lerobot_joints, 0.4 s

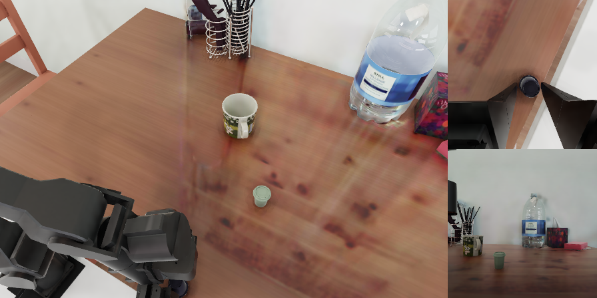R joints -66 64 26 -30 0 -1, 91 -204 36, 15 -34 -93, -91 -42 0, 37. Camera -17 -358 616, 54 30 -79, 48 -88 0
{"j1.pos": -66.2, "j2.pos": 64.0, "j3.pos": 26.0, "j4.pos": -30.0, "j5.pos": -0.4, "j6.pos": -1.3, "grip.pos": 43}

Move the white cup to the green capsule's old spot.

{"j1.pos": -65.9, "j2.pos": 64.2, "j3.pos": 25.9, "j4.pos": -29.7, "j5.pos": -0.2, "j6.pos": -1.1, "grip.pos": 24}
